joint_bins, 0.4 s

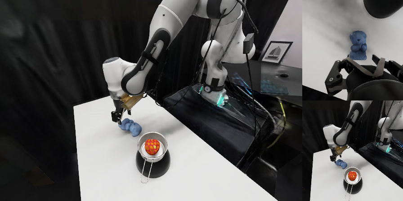R joints 8 34 -21 -111 19 142 36, 598 -132 81, -1 0 -100, 87 50 -1, 84. Camera 713 357 540, -43 -70 -56, -85 53 -2

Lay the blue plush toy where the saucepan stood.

132 111 122 128 118 113 135 255
